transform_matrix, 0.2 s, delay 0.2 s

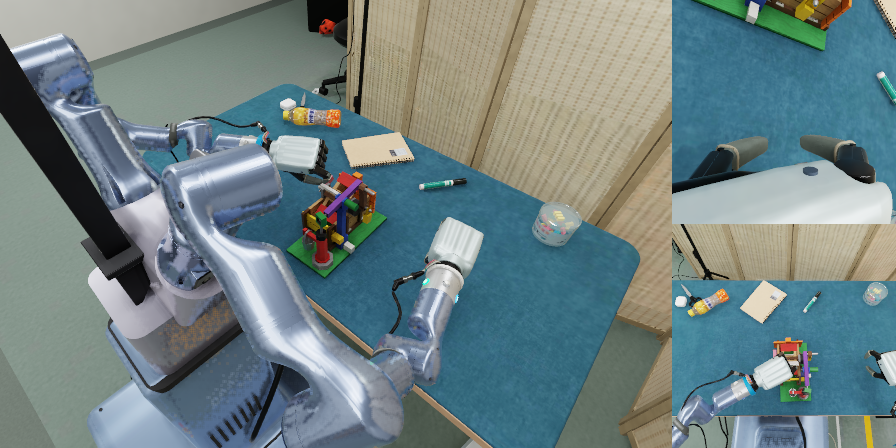R 378 -322 164, 29 50 -82, 89 18 42, 28, tips -6 71 133, -4 122 140, -12 86 85, -30 85 81, -49 91 78. L 351 -25 176, 40 -38 -83, 27 -82 51, 0, tips -8 84 129, -6 110 137, 5 86 86, 23 87 81, 41 93 79. Camera -130 -521 780, 49 47 -73, 68 -73 0
right matrix: -0.358 0.888 0.288 0.378 0.849 0.182 0.495 -0.322 0.388 0.422 -0.820 0.164; gripper: 0.028; thumb: -0.006 0.071 0.133; index: -0.004 0.122 0.140; middle: -0.012 0.086 0.085; ring: -0.030 0.085 0.081; little: -0.049 0.091 0.078
left matrix: 0.875 0.270 0.403 0.351 0.428 -0.820 -0.381 -0.025 0.227 0.505 -0.832 0.176; gripper: 0.000; thumb: -0.008 0.084 0.129; index: -0.006 0.110 0.137; middle: 0.005 0.086 0.086; ring: 0.023 0.087 0.081; little: 0.041 0.093 0.079

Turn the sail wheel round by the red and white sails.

right matrix: -0.357 0.889 0.288 0.378 0.850 0.181 0.494 -0.322 0.387 0.421 -0.820 0.164; gripper: 0.030; thumb: -0.006 0.072 0.133
left matrix: 0.874 0.270 0.403 0.351 0.428 -0.820 -0.381 -0.025 0.228 0.505 -0.832 0.149
